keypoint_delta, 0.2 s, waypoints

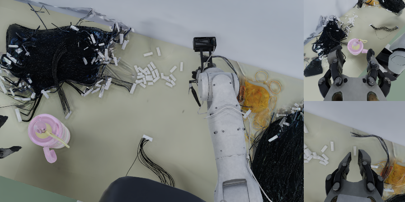R 174 1258 361, -3 89 45, 100 1 4, 20. L -360 1003 118, 73 56 40, 48 0 -88, 69. Camera 1282, 0 98 20, 100 0 0

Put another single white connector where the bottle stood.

R500510501505499500496499499 L500500500502500496498500504
